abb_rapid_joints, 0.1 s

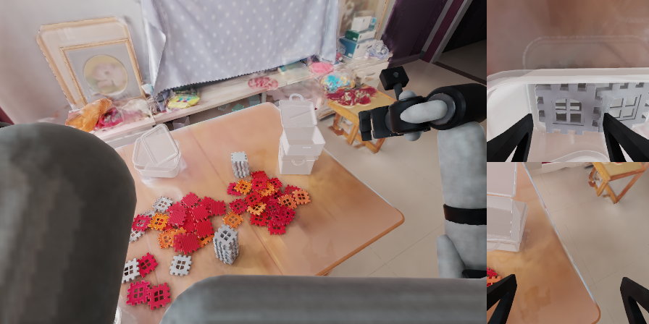R joints -3 23 10 -139 35 89 19, 546 -271 318, 73 -13 -68, 2 -98 21, 89. L joints -25 92 -84 -105 -35 0 -19, 162 401 31, -2 -2 -100, -92 38 1, 61. Torso joints 700. Base. Camera 63 61 681, 69 1 -72, 2 -100 0
T_ROB_R: MoveAbsJ [-3.1,23.1,10.3,-138.8,35.3,89.2,19.5], vmax, fine, tool0;
T_ROB_R: g_MoveTo 89.3;
T_ROB_L: MoveAbsJ [-24.8,92.4,-83.7,-104.9,-34.8,0.4,-18.6], vmax, fine, tool0;
T_ROB_L: g_MoveTo 61.0;
Set_torso [700.1];
Set_base [0.0,0.0,0.0];

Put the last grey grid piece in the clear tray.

T_ROB_L: g_MoveTo 67.4;
